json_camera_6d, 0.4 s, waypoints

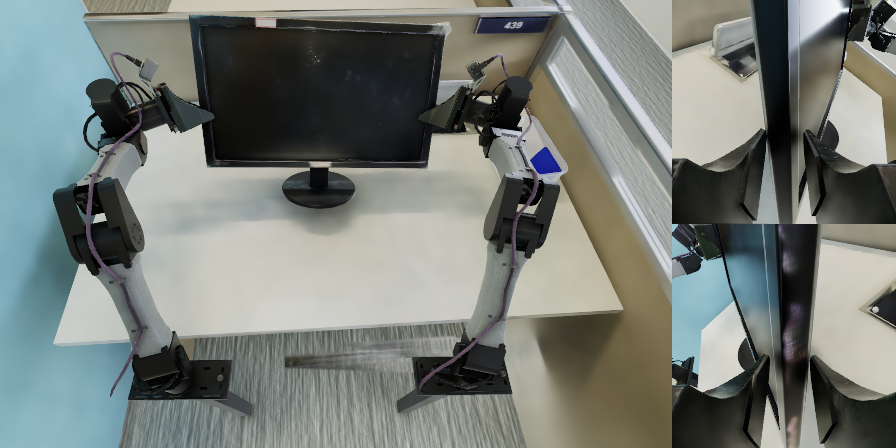R 225 -273 911, -93 -33 17, 30 -37 88, 36. L -308 -263 863, 87 -42 26, 44 42 -79, 33. Camera 870, 2 -52 -85
{"right": {"position": [0.225, -0.273, 0.911], "rotation": [0.223, -0.869, -0.441, 0.296, -0.370, 0.880], "gripper": 0.036}, "left": {"position": [-0.308, -0.263, 0.863], "rotation": [-0.228, -0.804, -0.549, 0.442, 0.416, -0.795], "gripper": 0.033}}

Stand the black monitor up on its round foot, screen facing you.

{"right": {"position": [0.246, -0.289, 0.904], "rotation": [0.259, -0.743, -0.617, 0.414, -0.492, 0.766], "gripper": 0.000}, "left": {"position": [-0.323, -0.264, 0.880], "rotation": [-0.259, -0.705, -0.660, 0.575, 0.436, -0.692], "gripper": 0.000}}
